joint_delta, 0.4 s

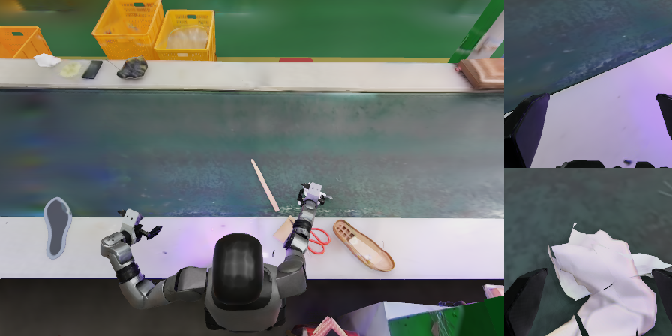R joints -51 -14 -41 56 -11 20 1, 430 -308 -8, 78 -30 -55, -36 -93 -1, 80. L joints 4 58 51 1 -13 44 -83, 228 342 135, 69 -41 -59, -47 -88 7, 81. Camera -145 -22 1052, 56 -1 -83, 0 -100 1

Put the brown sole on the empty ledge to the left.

R540534519280500667523501
